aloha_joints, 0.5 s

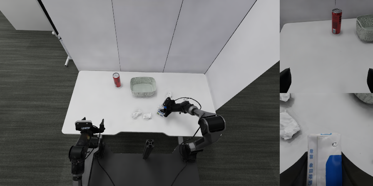R joints 13 92 -37 68 28 -107, 285 -140 84, 29 54 -79, 88 -48 -1, 34. L joints 3 -1 -30 -1 62 4, 109 301 261, 88 -2 -48, -4 -100 -4, 100. Camera -167 36 1069, 51 0 -86, 4 -100 2
[0.058, -0.013, -0.517, -0.010, 1.084, 0.061, 1.00, 0.233, 1.611, -0.644, 1.179, 0.497, -1.872, 0.34]

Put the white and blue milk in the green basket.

[0.058, -0.013, -0.517, -0.010, 1.084, 0.061, 1.00, 0.317, 1.490, -0.792, 0.780, 0.542, -1.259, 0.28]
